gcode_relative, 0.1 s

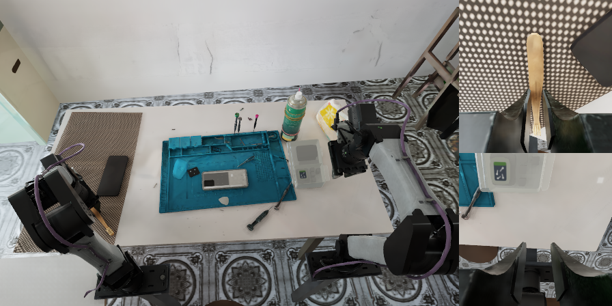R 227 -323 161, 32 1 -95, 4 -100 0, 33. L 227 464 20, 16 11 -98, 63 -78 2, 15. Camera -172 34 906, 56 -3 -83, -8 -100 -1

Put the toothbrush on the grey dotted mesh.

T1 G91 G1 X0.0 Y0.0 Z0.0 A0.0 B0.0 C0.0 S33.4
T2 G91 G1 X-0.3 Y-1.0 Z-2.1 A-0.6 B0.6 C0.1 S0.0
